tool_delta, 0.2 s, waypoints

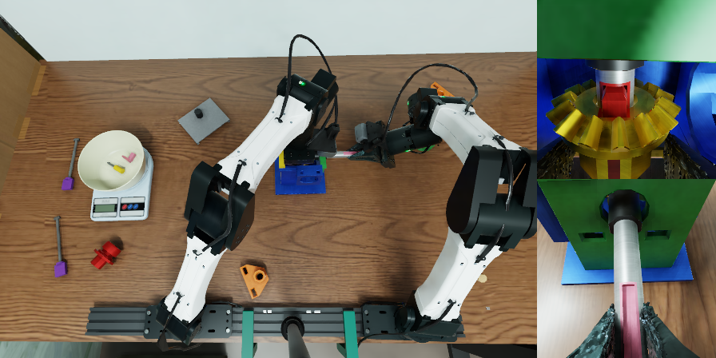R 182 710 321, -82 58 -1, -3 -2 100, 16. L 40 701 316, -1 100 0, 3 0 -100, 44. Camera 799, -4 94 34, 100 4 0

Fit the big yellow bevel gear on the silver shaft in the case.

R499500498500500501484 L502497467501501500499
